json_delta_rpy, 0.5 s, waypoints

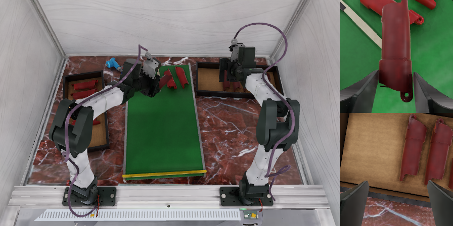R 510 -276 130, 75 9 -65, 11 -99 -1, 73. L 448 62 122, 61 -58 -54, -67 -74 5, 41. Camera -182 6 952, 51 -1 -86, 0 -100 1

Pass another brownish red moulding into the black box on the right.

{"right": {"position": {"x": -101.9, "y": 87.3, "z": 30.4}, "rotation": {"roll": -0.2, "pitch": 1.2, "yaw": 39.4}}, "left": {"position": {"x": -63.4, "y": -42.9, "z": 16.2}, "rotation": {"roll": -1.1, "pitch": -2.7, "yaw": -43.6}, "grip": 0.18}}
